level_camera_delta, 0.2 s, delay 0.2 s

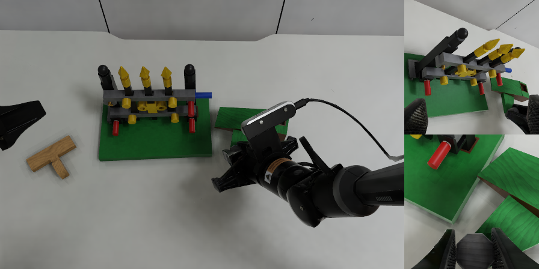R 62 634 298, -42 67 61, 85 6 52, 24. L -249 450 265, 55 44 71, 73 -66 -16, 69. Camera 700, 0 89 47, 100 0 0

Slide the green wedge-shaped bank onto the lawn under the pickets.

R457507408505482500488 L500500500500500500501
